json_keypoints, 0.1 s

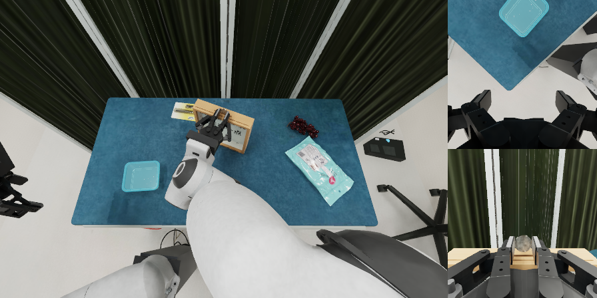R 540 59 256, 95 -31 -1, -31 -95 0, 24. L 208 502 341, -1 -3 -100, -63 -78 3, 85. Camera 160 20 826, 40 3 -91, 9 -100 1
{"right": {"points": [425.7, 96.2, 256.5, 546.6, 80.1, 255.9, 533.2, 38.5, 255.8]}, "left": {"points": [208.5, 505.1, 460.6, 174.7, 460.8, 342.1, 240.8, 542.3, 339.2]}}

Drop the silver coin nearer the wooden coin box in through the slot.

{"right": {"points": [429.7, 98.5, 253.5, 546.9, 71.1, 253.7, 540.8, 52.0, 253.7]}, "left": {"points": [208.4, 505.3, 460.6, 174.7, 461.0, 342.0, 240.7, 542.5, 339.2]}}
